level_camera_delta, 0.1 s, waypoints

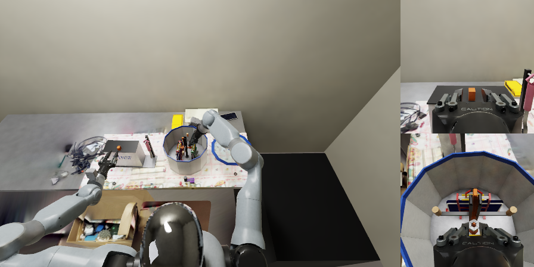R -88 998 732, -46 89 6, 13 0 99, 21. L -535 924 627, 4 20 98, 100 0 -4, 39. Camera 1164, -1 77 64, 100 2 0

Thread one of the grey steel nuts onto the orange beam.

R500500500500500500514 L500500500500500500501
